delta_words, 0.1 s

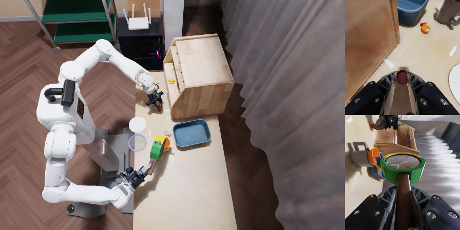R -99 1226 324, 71 -3 71, -1 -100 -4, 24. L -83 1389 778, 35 86 -36, -72 0 -70, 20. Camera 1431, 1 89 46, 100 -1 0

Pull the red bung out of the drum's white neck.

R right 0 close 24 L close 20
